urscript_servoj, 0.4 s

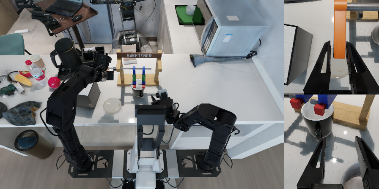R joints 53 105 -30 -55 -33 10, 314 -58 151, 90 32 -31, 34 -94 0, 37. L joints -23 101 -91 40 15 -17, 389 215 234, 64 0 -77, 0 -100 0, 20. Camera -172 32 904, 55 -2 -84, -1 -100 1
servoj([0.9204, 1.8404, -0.5294, -0.9681, -0.5719, 0.1775]) # right
rq_move(161) # right
servoj([-0.4081, 1.7637, -1.5852, 0.6921, 0.2571, -0.2959]) # left
rq_move(205) # left

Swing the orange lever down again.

rq_move(160) # right
servoj([-0.4074, 1.7644, -1.5862, 0.6923, 0.2549, -0.3013]) # left
rq_move(232) # left
